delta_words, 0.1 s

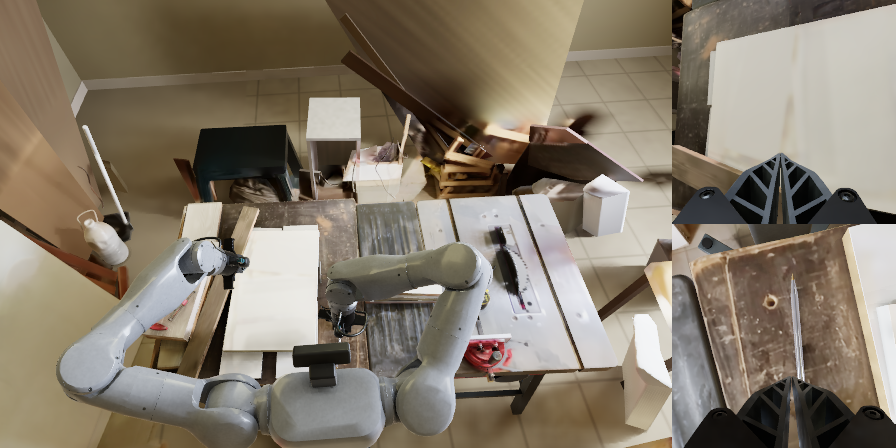R -9 1204 440, -3 98 -17, -98 0 19, 0. L -300 1076 602, 30 87 40, 3 41 -91, 0. Camera 1271, -2 82 57, 100 2 0

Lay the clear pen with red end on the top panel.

R left 9 down 2 near 5 ccw 2 L right 0 tipaway 0
